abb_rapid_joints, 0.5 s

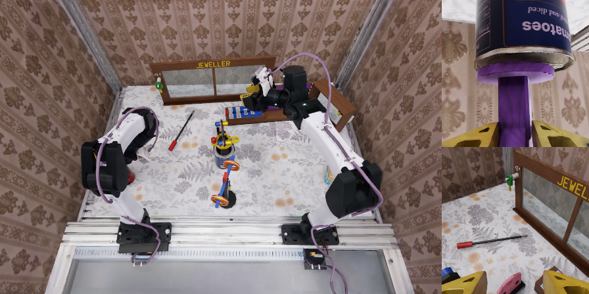R joints 16 88 82 -18 -38 -15, 399 -74 329, 50 80 -34, 85 -53 0, 36. L joints -7 99 73 -89 -47 58, 240 411 155, -24 75 -61, -95 -30 1, 20. Camera -172 -22 947, 50 4 -86, 2 -100 -4
T_ROB_R: MoveAbsJ [16.1,87.8,81.7,-18.3,-37.6,-15.5], vmax, fine, tool0;
T_ROB_R: g_MoveTo 35.9;
T_ROB_L: MoveAbsJ [-7.2,99.5,73.2,-88.5,-47.0,57.7], vmax, fine, tool0;
T_ROB_L: g_MoveTo 20.4;

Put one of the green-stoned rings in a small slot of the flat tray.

T_ROB_R: g_MoveTo 37.0;
T_ROB_L: MoveAbsJ [-13.7,90.3,66.7,-84.6,-53.4,67.1], vmax, fine, tool0;
T_ROB_L: g_MoveTo 0.0;
